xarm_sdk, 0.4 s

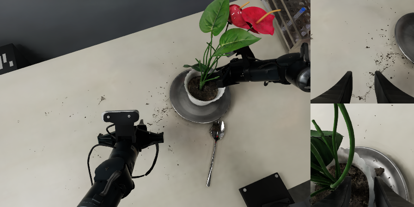R 439 -303 82, 52 52 -68, 36 -85 -38, 28. L 364 -20 111, 62 -35 -70, -38 -92 12, 27. Camera 155 4 749, 36 -14 -92, -37 -93 0
right.set_servo_cartesian([438.6, -302.9, 82.4, -150.8, -39.3, 3.2])
right.set_gripper_position(239)
left.set_servo_cartesian([363.9, -20.2, 111.3, 170.4, -44.5, -15.7])
left.set_gripper_position(230)

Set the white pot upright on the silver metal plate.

right.set_servo_cartesian([437.5, -305.0, 81.1, -151.4, -38.5, 3.5])
right.set_gripper_position(244)
left.set_servo_cartesian([363.8, -20.2, 111.1, 170.4, -44.4, -15.7])
left.set_gripper_position(241)
